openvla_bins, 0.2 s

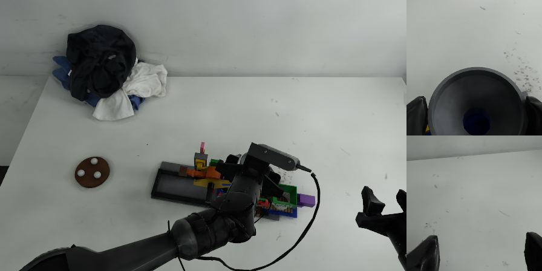R 349 115 545, 12 -50 86, 99 9 -8, 56. L 115 68 647, 28 -27 92, 91 38 -17, 66. Camera 774, 0 -57 -82

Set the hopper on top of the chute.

128 128 128 128 128 128 146 129 128 128 129 128 130 159
